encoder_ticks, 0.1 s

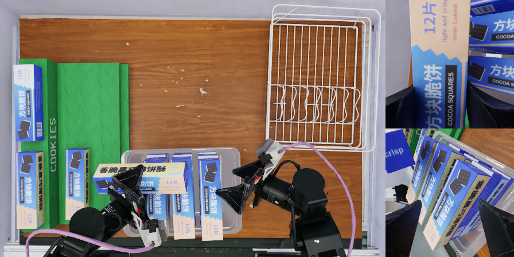R joints 15 84 68 -24 -47 20, 316 -84 245, 33 83 -44, 46 -55 -69, 81. L joints -25 74 72 -36 23 62, 323 119 273, 50 -67 -55, -80 -12 -59, 52. Camera 452 8 971, -2 0 -100, 2 -100 0
2220,3000,2817,1779,1515,2276,81,1764,2887,2865,1636,2314,2755,52

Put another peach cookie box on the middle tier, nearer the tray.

2249,3011,2843,1886,1405,2314,82,1803,2913,2872,1645,2455,2900,12
